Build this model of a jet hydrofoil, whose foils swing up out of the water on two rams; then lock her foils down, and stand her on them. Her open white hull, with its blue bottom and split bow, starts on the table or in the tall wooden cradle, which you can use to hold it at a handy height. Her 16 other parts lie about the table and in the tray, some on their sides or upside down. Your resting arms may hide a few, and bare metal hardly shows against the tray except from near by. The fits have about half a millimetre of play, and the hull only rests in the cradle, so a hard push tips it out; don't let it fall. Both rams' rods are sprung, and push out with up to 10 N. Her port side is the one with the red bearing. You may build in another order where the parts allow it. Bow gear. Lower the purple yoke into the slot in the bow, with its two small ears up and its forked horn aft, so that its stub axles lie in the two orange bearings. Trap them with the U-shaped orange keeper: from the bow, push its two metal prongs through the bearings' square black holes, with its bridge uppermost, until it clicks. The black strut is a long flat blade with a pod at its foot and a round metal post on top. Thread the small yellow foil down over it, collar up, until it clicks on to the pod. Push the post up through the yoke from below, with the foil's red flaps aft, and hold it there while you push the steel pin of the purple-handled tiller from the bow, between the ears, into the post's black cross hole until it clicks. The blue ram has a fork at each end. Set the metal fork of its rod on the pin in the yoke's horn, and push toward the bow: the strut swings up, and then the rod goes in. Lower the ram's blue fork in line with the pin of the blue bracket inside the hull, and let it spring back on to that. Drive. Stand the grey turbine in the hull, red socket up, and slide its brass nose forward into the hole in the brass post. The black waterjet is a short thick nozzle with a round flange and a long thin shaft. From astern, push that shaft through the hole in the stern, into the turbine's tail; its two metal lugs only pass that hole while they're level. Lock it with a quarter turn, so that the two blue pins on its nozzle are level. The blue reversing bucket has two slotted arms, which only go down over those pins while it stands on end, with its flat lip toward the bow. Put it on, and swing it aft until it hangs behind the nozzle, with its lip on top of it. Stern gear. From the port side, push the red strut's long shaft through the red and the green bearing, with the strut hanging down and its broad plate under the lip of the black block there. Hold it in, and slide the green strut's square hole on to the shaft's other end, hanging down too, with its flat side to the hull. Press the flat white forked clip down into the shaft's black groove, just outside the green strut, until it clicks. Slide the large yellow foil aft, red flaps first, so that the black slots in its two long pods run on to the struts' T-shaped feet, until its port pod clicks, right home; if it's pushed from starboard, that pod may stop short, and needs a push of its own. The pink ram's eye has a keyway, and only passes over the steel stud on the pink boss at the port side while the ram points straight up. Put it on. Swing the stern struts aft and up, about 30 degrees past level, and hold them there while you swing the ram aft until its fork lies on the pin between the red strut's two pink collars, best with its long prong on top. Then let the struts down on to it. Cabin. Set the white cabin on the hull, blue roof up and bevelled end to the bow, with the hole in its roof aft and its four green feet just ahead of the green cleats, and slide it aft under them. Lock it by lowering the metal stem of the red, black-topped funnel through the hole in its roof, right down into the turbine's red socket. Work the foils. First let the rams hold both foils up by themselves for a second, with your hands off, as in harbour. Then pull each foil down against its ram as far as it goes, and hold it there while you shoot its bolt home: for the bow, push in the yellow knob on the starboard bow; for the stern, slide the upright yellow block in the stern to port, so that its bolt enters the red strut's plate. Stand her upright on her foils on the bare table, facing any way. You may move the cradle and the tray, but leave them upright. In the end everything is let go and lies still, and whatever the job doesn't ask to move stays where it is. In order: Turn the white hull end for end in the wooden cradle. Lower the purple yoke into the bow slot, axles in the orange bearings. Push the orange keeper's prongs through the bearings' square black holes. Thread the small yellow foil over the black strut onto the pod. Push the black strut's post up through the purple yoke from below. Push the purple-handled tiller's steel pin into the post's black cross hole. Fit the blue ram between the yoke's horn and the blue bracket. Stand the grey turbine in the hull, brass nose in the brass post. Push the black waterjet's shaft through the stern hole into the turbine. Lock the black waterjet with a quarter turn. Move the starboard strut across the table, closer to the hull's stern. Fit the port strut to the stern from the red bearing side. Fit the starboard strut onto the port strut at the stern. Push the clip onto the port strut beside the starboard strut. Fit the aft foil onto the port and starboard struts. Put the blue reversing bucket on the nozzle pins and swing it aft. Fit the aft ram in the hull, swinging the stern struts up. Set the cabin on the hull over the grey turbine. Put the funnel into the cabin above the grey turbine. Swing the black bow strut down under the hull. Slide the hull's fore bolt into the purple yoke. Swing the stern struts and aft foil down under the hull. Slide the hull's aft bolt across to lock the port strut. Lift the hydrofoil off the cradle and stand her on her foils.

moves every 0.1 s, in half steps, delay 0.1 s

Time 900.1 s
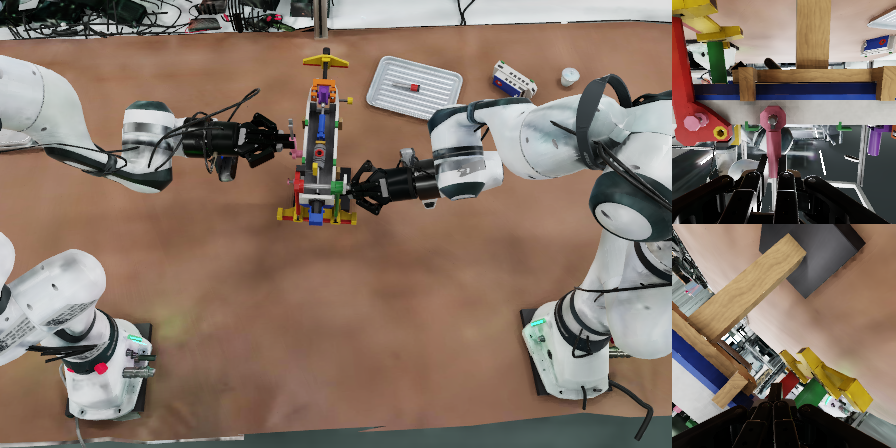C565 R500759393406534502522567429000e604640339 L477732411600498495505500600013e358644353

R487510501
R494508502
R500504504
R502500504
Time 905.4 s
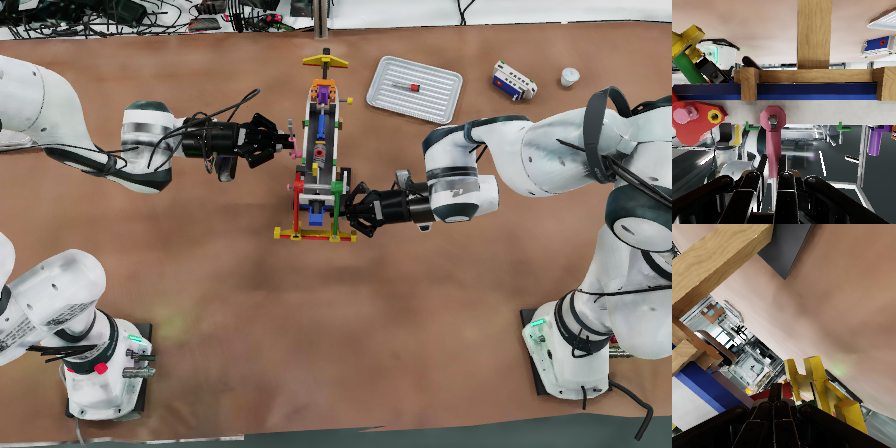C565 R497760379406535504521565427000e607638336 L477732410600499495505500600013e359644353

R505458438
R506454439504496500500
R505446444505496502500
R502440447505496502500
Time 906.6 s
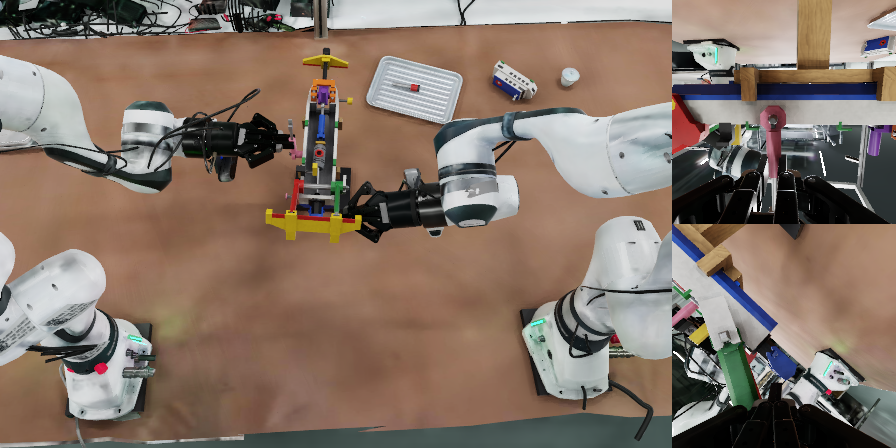C565 R498737368407535505521566428000e631633333 L477732410600499495505500600013e359644353

R492480490
R491494489
R492500490
R492500490
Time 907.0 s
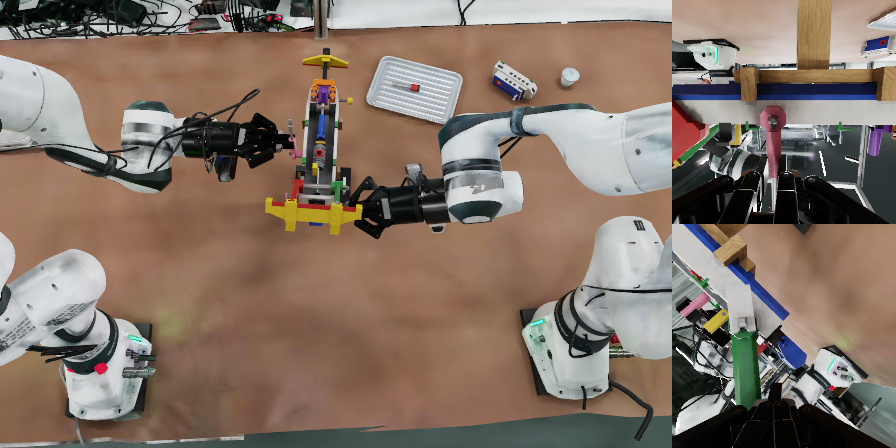C565 R498734368406534505520567428000e634633333 L477732410600499495505500600013e359644353

R492500490
R492500490
R492500490
R492500490
R493500492
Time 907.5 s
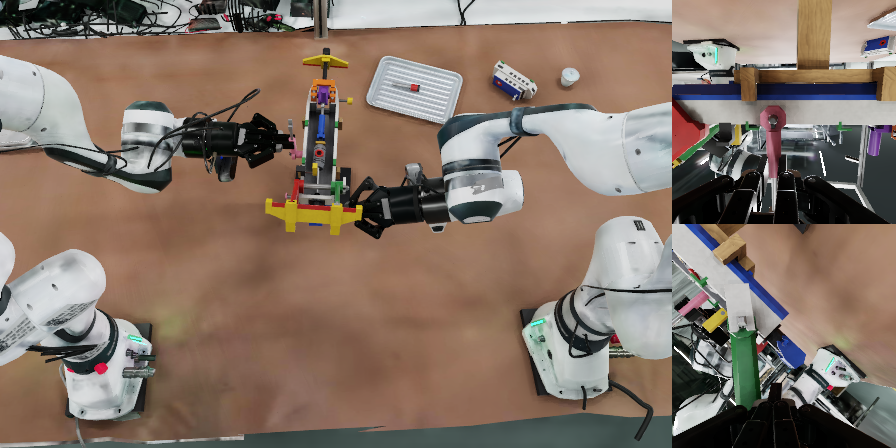C565 R498734368406534504521567429000e634633333 L477732410600499495505500600013e359644353

R491500495
R492500497
R492500497
R492500497
R492500497
R492500497
R492500497
R493500499
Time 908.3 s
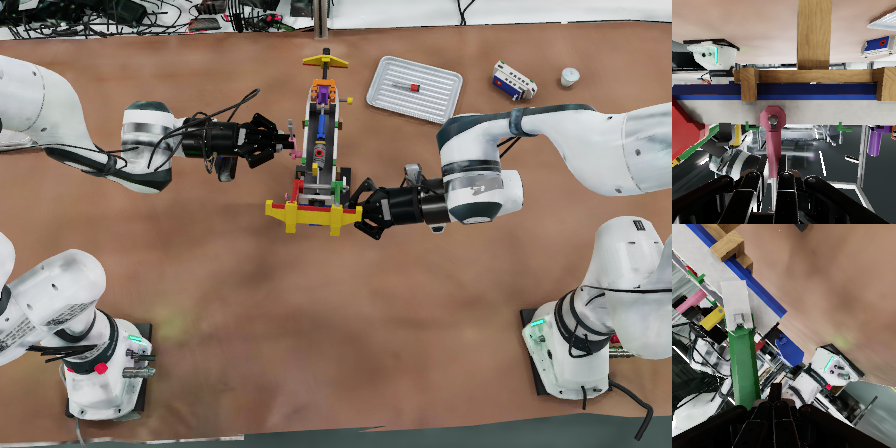C565 R498734367406534504522567429000e634633333 L477732410600499495505500600013e359644353

R494500500
R496500502
R496502502
R496502502
R496502502
R496502502
R496502502 L500498494518500501490
R496502502 L499494487533502502490
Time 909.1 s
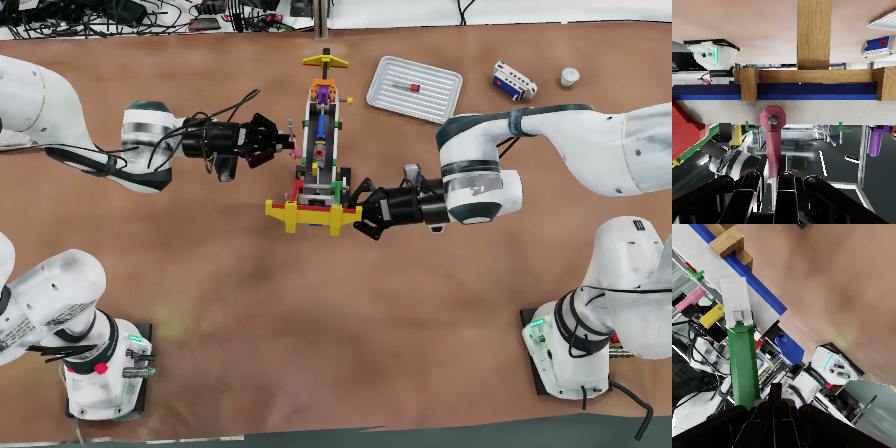C565 R498734367406534503522567429000e634633333 L477732410600499495505500600013e359644353

R496502502 L500496483548502500490
R498504501 L496496480556500499490
R498504501 L495498478558500498490
R498504501 L495498478559498496490
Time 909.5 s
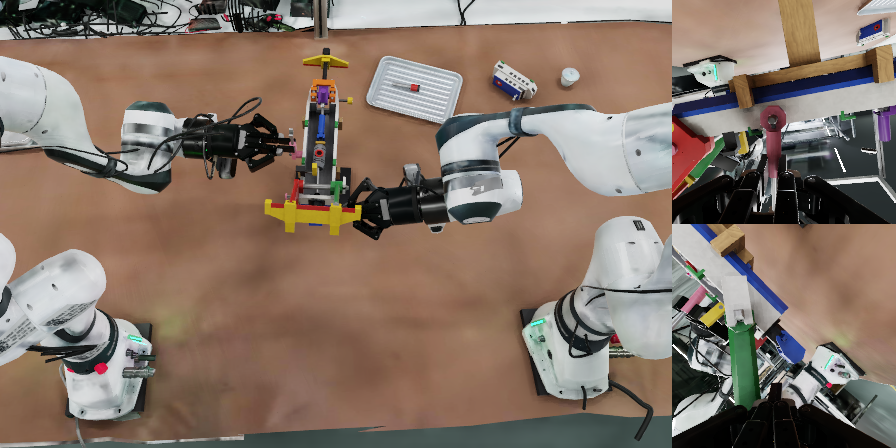C565 R498733367406534503522567429000e634633333 L477733408600502493508479597013e360643351

R498506501 L496500480558498494490
R499506503 L496500480558496494490
R499506503 L497502482557496492490
R499506503 L495502483557496492490
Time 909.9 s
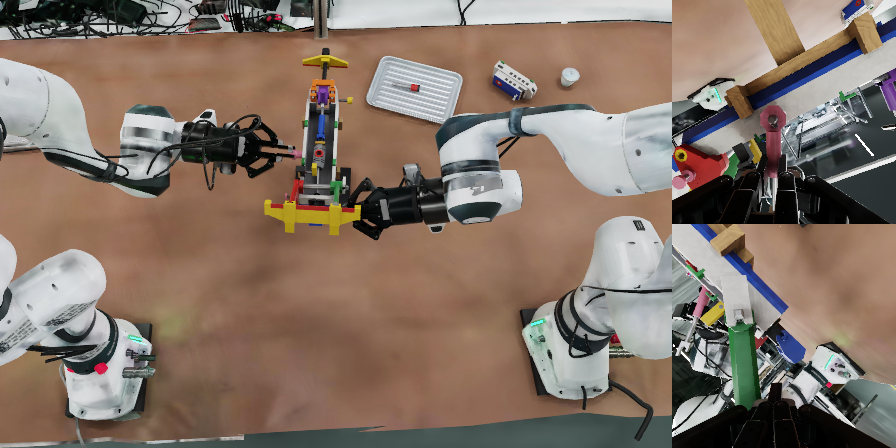C565 R497733367406534503522567429000e634633333 L477734404600503491509451587013e362642349

R499506503 L497498488540494492490
R499506503 L496498491538494493490
R499506503 L498500490540494492490
R499506503 L497500493536494492490
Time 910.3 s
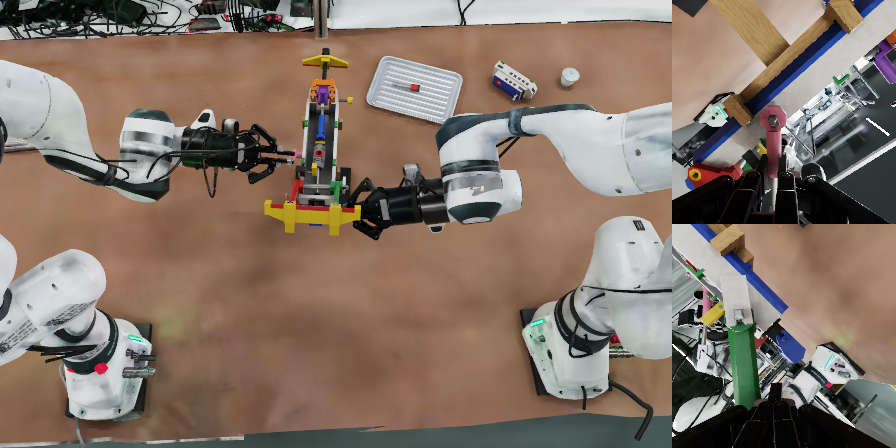C565 R497733367406534503522567429000e634633333 L477736402600504491509433574013e363641348

R499504503 L499502492538494493490
L499504492542494492490
L498504494536494494490
L498500496524494495490
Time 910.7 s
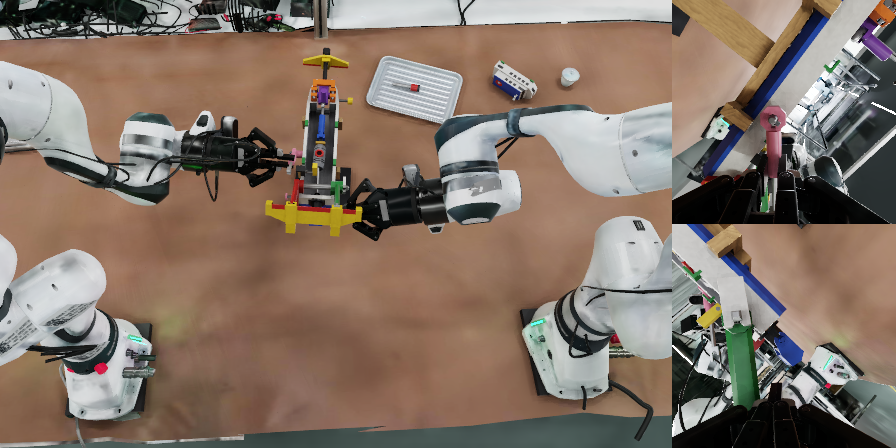C565 R497734367406534503522567429000e633633333 L477737400600504491508420559013e363641348

L498498501513494495490
L498498501509494494490
L498496501507494495490
L499496503505494496490
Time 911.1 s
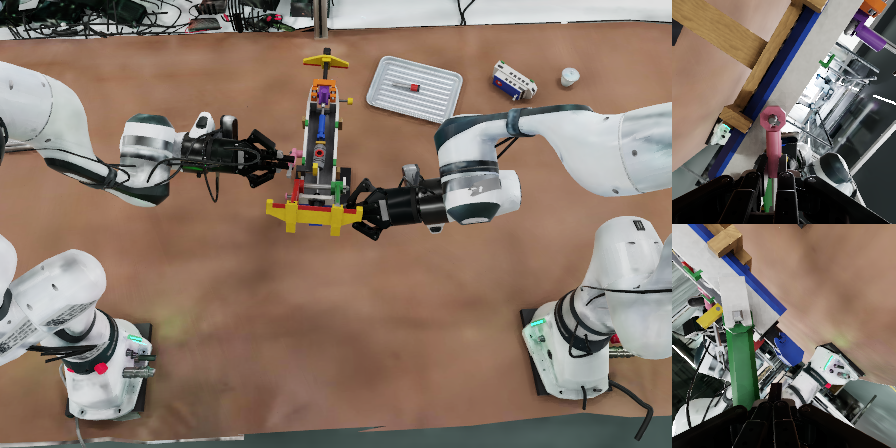C565 R497734367406534503522567429000e633633333 L477738400600504491508416554013e363641348

L499496503505494496490
L499496503505494496490
L499496503505494496490
L496500500513498495490
L495504498523500493490
L495508498531500492490
